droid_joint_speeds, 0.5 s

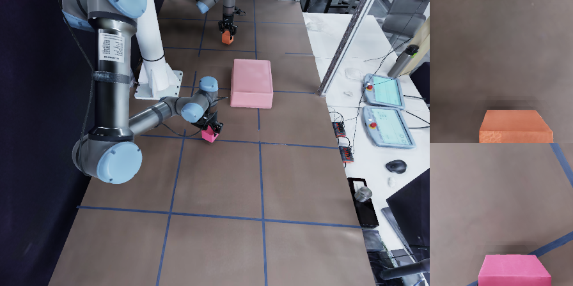R joints 33 -94 114 -72 112 183, 339 -396 63, 0 0 -100, -88 48 0, 60. L joints -43 -89 -106 -113 -118 -119, 396 460 62, 0 0 -100, 88 -47 0, 58. Camera 412 -1133 1017, -4 58 -82, 100 7 0

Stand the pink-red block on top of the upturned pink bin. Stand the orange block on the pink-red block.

[0.06, -0.02, 0.14, -0.14, 0.03, -0.05, 0.77, -0.07, 0.02, -0.14, 0.14, -0.04, 0.06, 0.80]
